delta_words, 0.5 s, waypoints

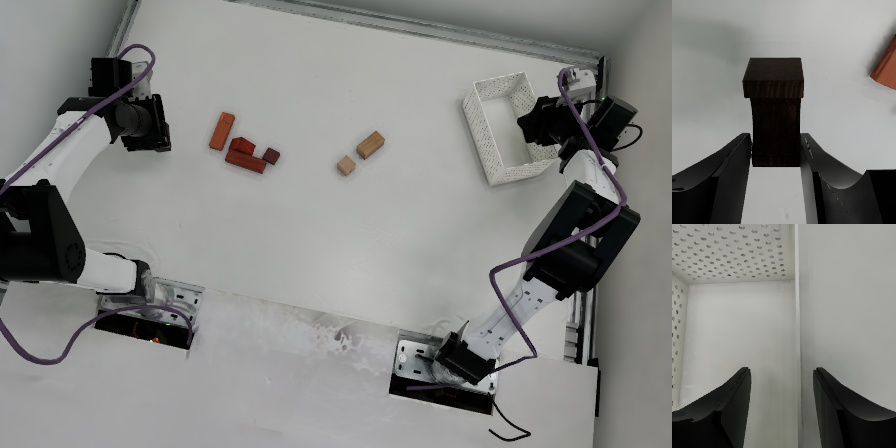R 423 920 489, -24 51 83, 97 8 24, 40. L -366 913 430, 0 91 41, 99 -6 13, 29. Camera 998, 0 96 27, 100 0 0

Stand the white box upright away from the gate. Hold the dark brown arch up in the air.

R right 1 up 91 away 6 tipaway 2 tipright 1 open 1 L right 52 up 19 away 33 tipaway 15 cw 8 tipright 5 close 16
